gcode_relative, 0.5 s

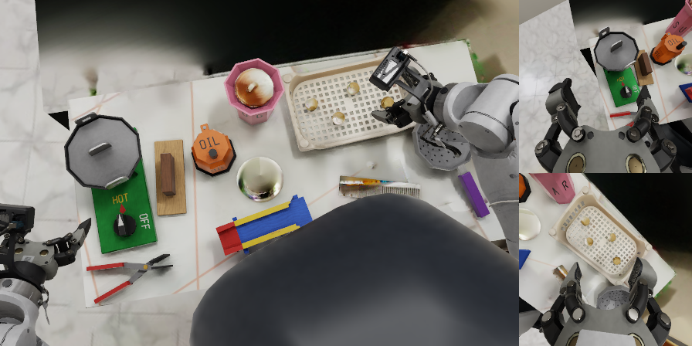R 374 -356 145, 58 21 -79, 44 -90 8, 89. L 423 292 197, 70 -38 -60, -50 -86 -4, 105. Camera 181 19 1011, 19 -9 -98, -44 -90 0

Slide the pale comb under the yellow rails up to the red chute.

T1 G91 G1 X-61.5 Y0.1 Z-31.5 A-6.5 B10.9 C9.0 S71.4
T2 G91 G1 X-35.2 Y-59.1 Z-19.4 A1.7 B1.5 C-15.5 S94.8
